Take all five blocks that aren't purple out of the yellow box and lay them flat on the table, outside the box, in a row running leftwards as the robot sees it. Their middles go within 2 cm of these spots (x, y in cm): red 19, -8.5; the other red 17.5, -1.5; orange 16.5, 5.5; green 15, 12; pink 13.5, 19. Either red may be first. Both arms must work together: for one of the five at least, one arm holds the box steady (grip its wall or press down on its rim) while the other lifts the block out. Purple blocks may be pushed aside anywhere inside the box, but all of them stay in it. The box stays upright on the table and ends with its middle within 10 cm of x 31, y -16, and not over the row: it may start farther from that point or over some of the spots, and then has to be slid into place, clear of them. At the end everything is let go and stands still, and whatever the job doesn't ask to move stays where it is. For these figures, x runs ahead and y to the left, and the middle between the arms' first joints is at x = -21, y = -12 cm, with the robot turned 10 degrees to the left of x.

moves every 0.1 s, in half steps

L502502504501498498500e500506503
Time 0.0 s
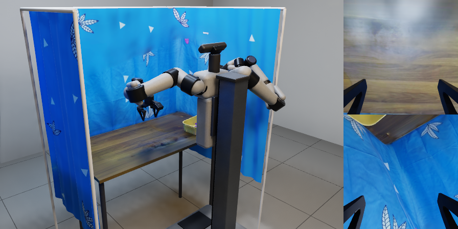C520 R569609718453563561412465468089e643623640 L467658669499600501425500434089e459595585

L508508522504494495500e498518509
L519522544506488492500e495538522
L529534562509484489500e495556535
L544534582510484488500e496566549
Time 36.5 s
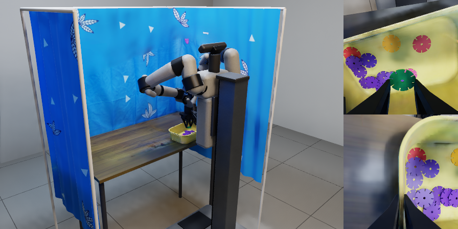C520 R544691724524591465435488425006e565579719 L528684699500600500415500447029e466598641

L492468504
L493466502
L493464502
L493464502
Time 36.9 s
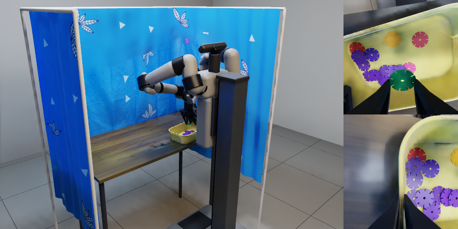C520 R544691724524591465435488425006e565579719 L528678700500600500415500447029e466595640

L493464499
L494464501
L494464501
L494468501
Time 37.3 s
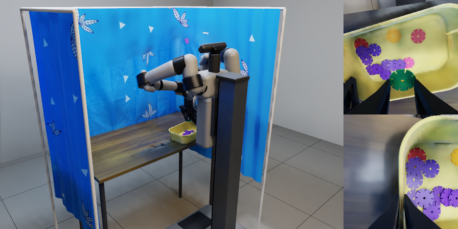C520 R544691724524591465435488425006e565579719 L528672700500600500415500447029e465592639

L496480499
L494490498
L494494498
L496494499
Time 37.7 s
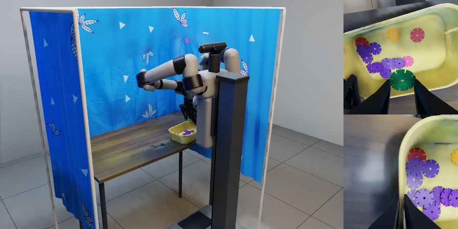C520 R544691724524591465435488425006e565579719 L527671700500600500415500447029e465591639

L496494499
L496494499
L497494500
L499496502
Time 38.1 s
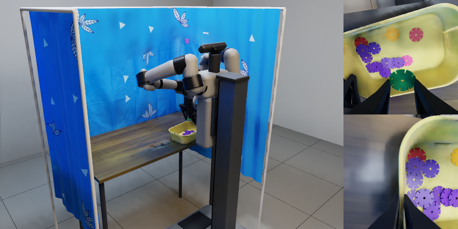C520 R544691724524591465435488425006e565579719 L527671700499600500415500447029e465590639

hold
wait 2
L485506509501500498500e498502496
L449524528507498498500e493506486
L395548546511494499500e487512474
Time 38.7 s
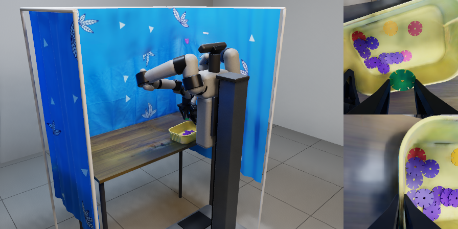C520 R544691724524591465435488425006e565579719 L521672703500600503415501447029e464590637

L337576545512488502500e484516463
L307590515507488501500e483520455
L291594474500488500500e482520452
L296592434493488499500e485518452
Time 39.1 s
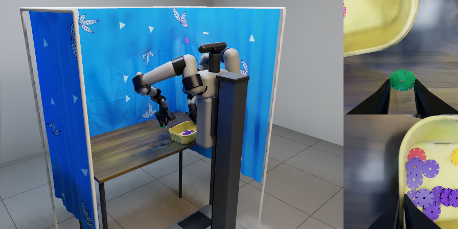C520 R544691724524591465435488425006e565579719 L482688705498600508420503441029e461593629

L320580407486490499500e489516457
L367562404485492496500e491514467
L424538432491494495500e495510478
L475520467495498496500e498506490
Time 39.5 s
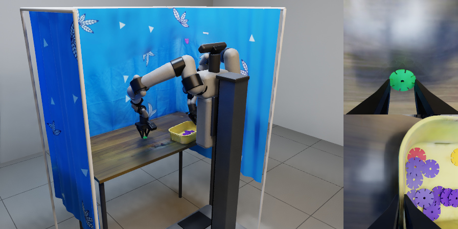C520 R544691724524591465435488425006e565579719 L456698690497600500424498435029e459595623

L504508493
L508506499
L508506499
L508506499
L508506499
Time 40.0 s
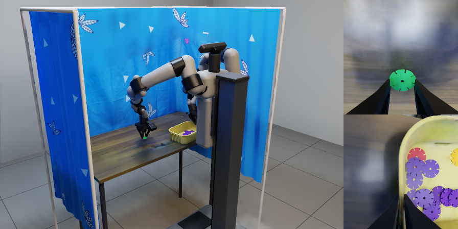C520 R544691724524591465435488425006e565579719 L457698690498600500423499436029e459595623

L506504499
hold
hold
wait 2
L500512500
